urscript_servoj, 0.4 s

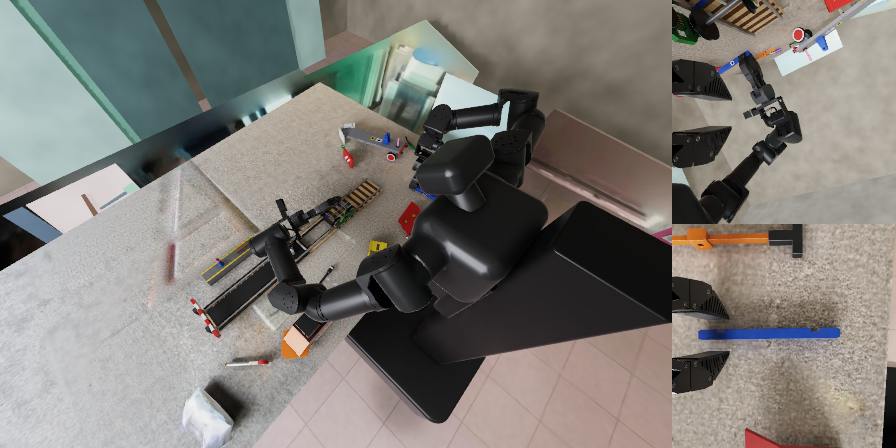R joints -64 -84 83 -111 45 -61 53, 278 -364 18, 0 0 -100, -11 99 0, 38. L joints -38 35 -36 -74 60 64 -83, 397 59 180, -28 -95 14, -37 24 90, 30. Camera -38 468 996, 38 -36 -85, -70 -71 -1
servoj([-1.1112, -1.4722, 1.4506, -1.9298, 0.7835, -1.0606, 0.9310]) # right
rq_move(166) # right
servoj([-0.6694, 0.6165, -0.6225, -1.2876, 1.0460, 1.1195, -1.4572]) # left
rq_move(183) # left

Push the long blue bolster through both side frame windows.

servoj([-1.1088, -1.4705, 1.4526, -1.9283, 0.7868, -1.0590, 0.9288]) # right
rq_move(177) # right
